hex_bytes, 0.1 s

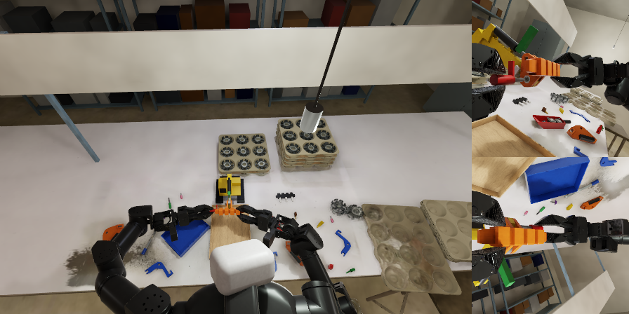R 11 1008 502, -88 22 43, -2 -91 42, 28. L -122 1044 525, 96 10 26, 1 92 -39, 15. Camera 1258, 0 77 64, 100 0 0

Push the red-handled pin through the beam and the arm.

800800800800800800FFF80A7FD822800800800FFF
